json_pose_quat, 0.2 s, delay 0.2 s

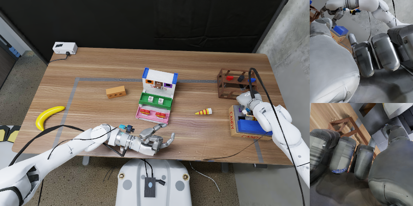R 525 -452 83, -4 -50 -87, -100 9 0, 18, tips -60 -150 228, -58 -177 228, -28 -145 132, -7 -147 129, 13 -153 122. L 386 -59 165, 58 -73 36, -79 -62 1, 39, tips -69 144 219, -71 194 220, -33 152 123, -12 153 120, 8 159 113. Camera 157 1 848, 46 0 -89, 1 -100 0
{"right": {"position": [0.525, -0.452, 0.083], "rotation": [0.190, 0.653, -0.712, 0.176], "gripper": 0.018, "thumb": [-0.060, -0.150, 0.228], "index": [-0.058, -0.177, 0.228], "middle": [-0.028, -0.145, 0.132], "ring": [-0.007, -0.147, 0.129], "little": [0.013, -0.153, 0.122]}, "left": {"position": [0.386, -0.059, 0.165], "rotation": [0.365, 0.509, -0.241, 0.741], "gripper": 0.039, "thumb": [-0.069, 0.144, 0.219], "index": [-0.071, 0.194, 0.220], "middle": [-0.033, 0.152, 0.123], "ring": [-0.012, 0.153, 0.120], "little": [0.008, 0.159, 0.113]}}

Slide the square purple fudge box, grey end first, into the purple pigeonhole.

{"right": {"position": [0.525, -0.451, 0.138], "rotation": [0.190, 0.654, -0.711, 0.178], "gripper": 0.004}, "left": {"position": [0.387, -0.061, 0.166], "rotation": [0.366, 0.508, -0.243, 0.741], "gripper": 0.038}}
